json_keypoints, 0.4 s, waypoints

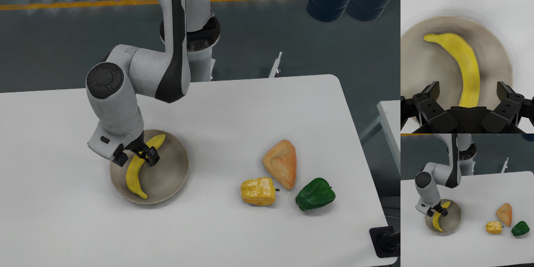R 553 -244 64, 2 1 -100, -68 -74 -2, 85. Camera 930 -149 859, -46 10 -88, 19 98 1
{"arm": {"points": [551.0, -244.4, 183.9, 588.6, -205.0, 64.8, 517.5, -282.3, 63.1]}}

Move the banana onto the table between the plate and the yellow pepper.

{"arm": {"points": [546.2, -242.2, 185.7, 581.6, -203.4, 65.7, 510.4, -280.6, 65.7]}}
